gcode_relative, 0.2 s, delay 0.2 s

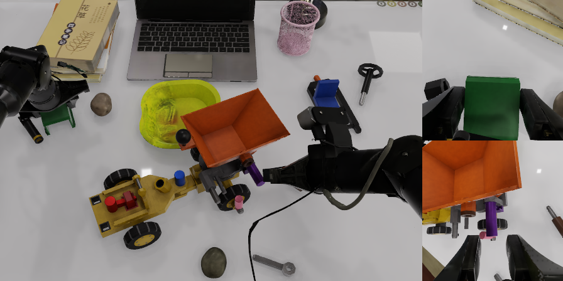R 340 -151 138, 38 59 -71, 33 -81 -49, 25. L 563 281 35, 38 14 -92, 35 -94 0, 54. Camera 6 -37 726, 56 -1 -83, -1 -100 0

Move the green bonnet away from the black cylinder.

T1 G91 G1 X0.0 Y0.0 Z0.0 A0.0 B0.0 C0.0 S24.2
T2 G91 G1 X-0.5 Y0.4 Z14.1 A0.0 B0.2 C0.0 S13.1
